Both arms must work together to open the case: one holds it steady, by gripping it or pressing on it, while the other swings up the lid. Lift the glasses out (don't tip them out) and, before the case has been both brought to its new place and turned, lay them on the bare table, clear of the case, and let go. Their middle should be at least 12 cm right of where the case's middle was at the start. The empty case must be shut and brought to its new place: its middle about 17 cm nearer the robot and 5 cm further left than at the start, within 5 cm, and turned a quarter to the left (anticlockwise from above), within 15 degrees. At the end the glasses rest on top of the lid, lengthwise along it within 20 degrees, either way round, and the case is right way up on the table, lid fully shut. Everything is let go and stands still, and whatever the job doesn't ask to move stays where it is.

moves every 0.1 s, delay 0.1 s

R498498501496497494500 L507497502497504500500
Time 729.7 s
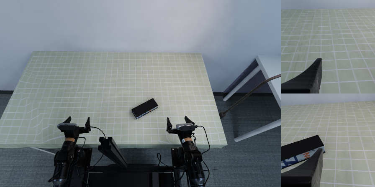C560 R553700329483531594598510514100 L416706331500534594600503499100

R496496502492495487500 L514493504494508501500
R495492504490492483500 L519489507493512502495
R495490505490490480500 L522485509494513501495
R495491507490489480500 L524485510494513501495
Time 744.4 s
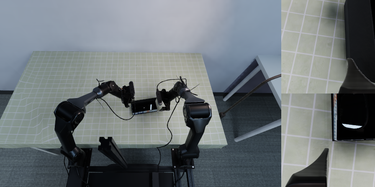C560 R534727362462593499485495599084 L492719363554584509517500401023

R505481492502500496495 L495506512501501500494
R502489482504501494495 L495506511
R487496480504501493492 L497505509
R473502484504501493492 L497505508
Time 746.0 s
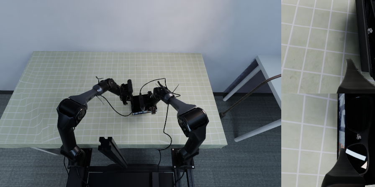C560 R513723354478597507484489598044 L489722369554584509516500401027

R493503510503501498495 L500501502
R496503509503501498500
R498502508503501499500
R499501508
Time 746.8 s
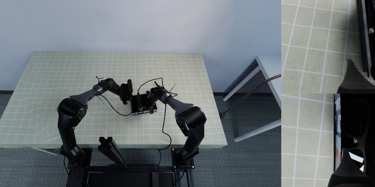C560 R510724356481598509484488598037 L489723369554584509516500401027

R500500504
hold
hold
hold
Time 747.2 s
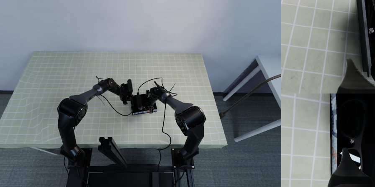C560 R510724357481598510484487598037 L489723369554584509516500401027

hold
R497505500507499501500
R494509501514498502500
R495513500512498502500
R498512499506499501500
R500508500
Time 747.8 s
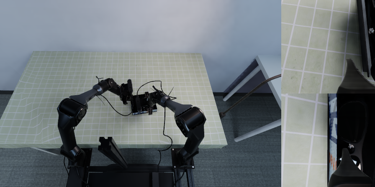C560 R508727358479596521483476596037 L489723369554584509516500401027

R501509499
R501511498
R501511497
R502512497
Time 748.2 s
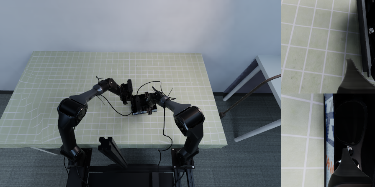C560 R508729359479595523484473595037 L489723369554584509516500401027

R502514496
R502514495
R503514493497500499495
R503515491496500499495
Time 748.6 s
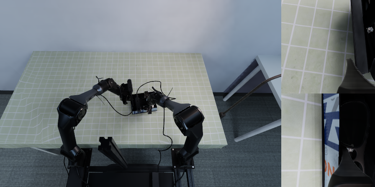C560 R507729361478594525483471594036 L488723370554584509516500401027

R504515490496500499492
R505515488495500498492
R505515487494500498492
R506515486493501498492
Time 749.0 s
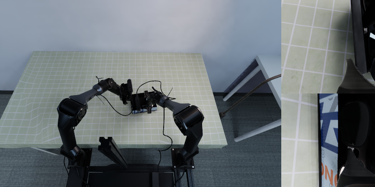C560 R507729363477593528483468593025 L488723370554584509516500401027

R506515486493500498492
R504510488495500498492
R504509490496500498492
R504508491496501499495
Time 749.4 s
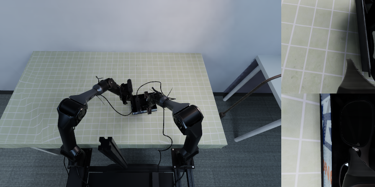C560 R507731361477594526483470594020 L488723370554584509516500401027

R504508491496501499506
R504508491496500499500
R504508492496500499500
R504508492496501498500
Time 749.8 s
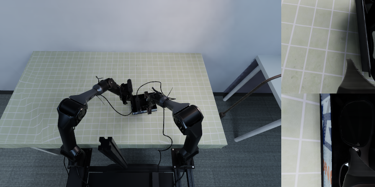C560 R507731361477594526483470594020 L488723370554584509516500401027

R504508491496501498500
R504508492497501498500
R503508492496501499500
R504508492496501499500
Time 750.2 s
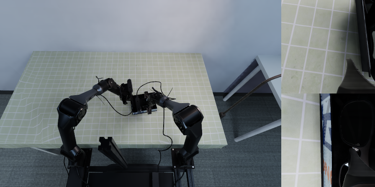C560 R507731361477594526483470594020 L488723370554584509516500401027

R504508491497500498500
R504508492497500498500
R504508492496501498500
R503508492496501498500
R503508491496501499500
R503508491496501499500
R502504494496500498500
R501500497497500498500
R501500495497501498500
R501500494497501499500
R502500495
R502500495497499499500
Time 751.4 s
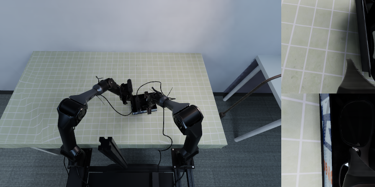C560 R507730361478594525484471594020 L488723370554584509516500401027

R502500493497499499518
R502500492498499499518
R501499494498499499510
R499496499
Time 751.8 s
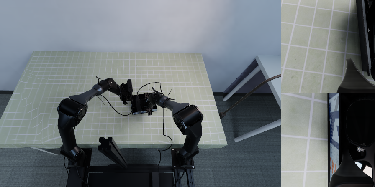C560 R508732359479595522484474595036 L488723370554584509516500401027

R499496500
R499495500
R498496499
R499496500
R499496500
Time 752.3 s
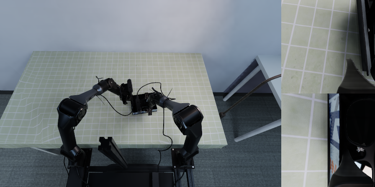C560 R508732359479595522483475595036 L488723370554584509516500401027

R499496501
R498496502
R498497503
R498497503
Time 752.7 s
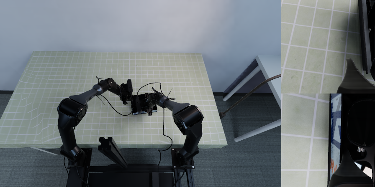C560 R508732358480596520483476596036 L488723370554584509516500401027

R499497503
R499497503
R499498503
R499498502
R499498502
R499499502
R500499502
R500499502
R500499502
R500499502
R500499502
hold
R500499502
R500501503501502500500
R501502504501503501500
R501504504
R502506504
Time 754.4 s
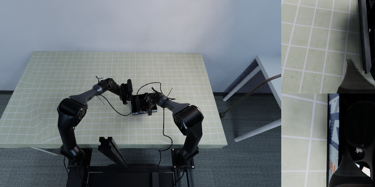C560 R508731359479595522484475595036 L488723370554584509516500401027

R502507503500501500495
R502508501500501499495
R501508500
R501507499
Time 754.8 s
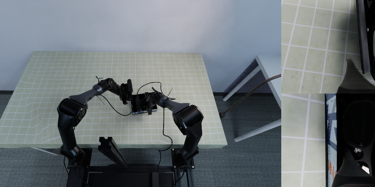C560 R508731360479595523485473595032 L488723370554584509516500401027

R501507498
R501506498
R501506498
R501505498
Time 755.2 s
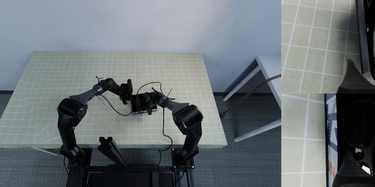C560 R508732360479595523485473595032 L488723370554584509516500401027

R501504498
R501503498
R501502498
R501501498
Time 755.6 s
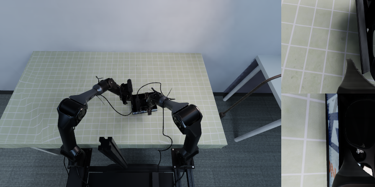C560 R508733360479595523485473595032 L488723370554584509516500401027

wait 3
R500501499499500500495
R500501500499500500495
R500501500499500500492
R500500500499500500495
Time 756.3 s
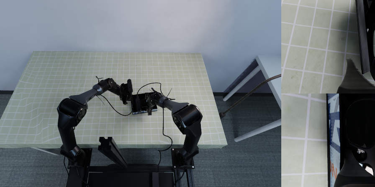C560 R508733360480595523485474595029 L488723370554584509516500401027

R500501500499500500492
R501501500500500500492
R500500500500500500495
R500500500500500500495
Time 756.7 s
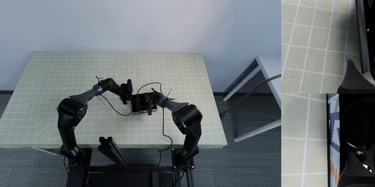C560 R508733360480595523485474595026 L488723370554584509516500401027

R501500500500500500506
hold
hold
hold
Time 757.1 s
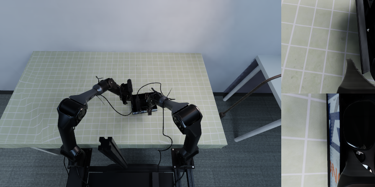C560 R508733360480595523485474595026 L488723370554584509516500401027

R500492500
R500484500
R502470499
R503457500
R502461503503500501500
R502463503503508501500
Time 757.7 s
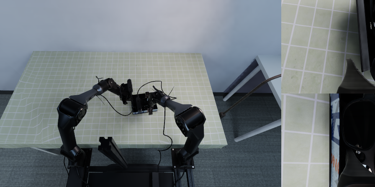C560 R509728358480596520484477596026 L488723370554584509516500401027

R503464502503516501500
R516471500503522501500 L513501502499500502500
R529479499503523501500 L526503504499500504500
R526487499503517501500 L524502504499499504500
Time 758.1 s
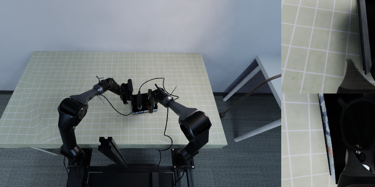C560 R512718358484596524500476597026 L490723371553584509516500401027

R531495498502515500500 L524502501499500504505
R535498497502514500500 L524502502499500505505
R540499497503515501500 L527503503499500505500
R541498498504515501500 L527503502499501505500
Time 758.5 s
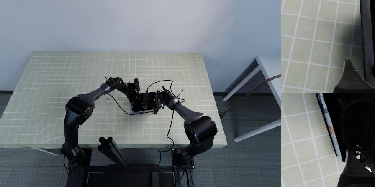C560 R522717356489596525515477596026 L497724372550586509517501401031

R541498499504515501500 L526503501499501505500
R542498499504515501500 L525502502499500505500
R531497501504511501500 L519501501499500504500
R530498501504512501500 L510497499
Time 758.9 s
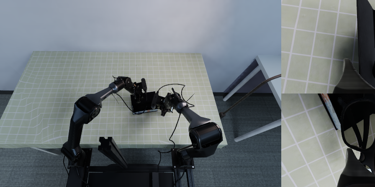C560 R538719354495596526533477592026 L507726373545589507516500401031

R533500500505513501500 L503493498
R537501499504515501500 L501491498
R535510499504517501500 L501488497500500501495
R531517500504520501500 L501484495501500500495
